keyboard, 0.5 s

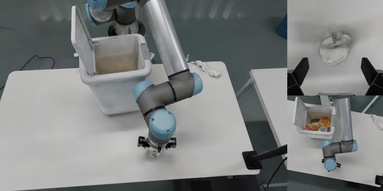R 58 811 186, 0 100 0, -100 0 4, 87. Camera 864, 1 88 47, 100 -1 0

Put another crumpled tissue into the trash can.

> d1 f33 w1
